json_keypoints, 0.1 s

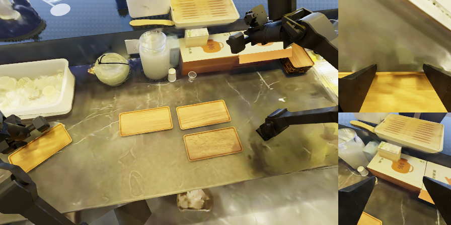R 349 -395 283, 75 -1 -66, 1 -100 3, 86. L 514 522 17, 20 3 -98, 18 -98 0, 86. Camera 23 105 732, 37 -21 -91, -51 -86 0
{"right": {"points": [258.3, -394.6, 361.7, 348.1, -342.6, 281.5, 349.5, -448.2, 284.2]}, "left": {"points": [490.3, 517.9, 134.3, 523.4, 469.7, 16.9, 504.7, 573.9, 16.6]}}

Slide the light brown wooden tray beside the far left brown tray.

{"right": {"points": [258.2, -394.6, 361.6, 348.0, -342.4, 281.5, 349.5, -448.1, 284.1]}, "left": {"points": [484.9, 508.1, 133.8, 510.5, 458.0, 15.3, 496.4, 563.1, 15.3]}}
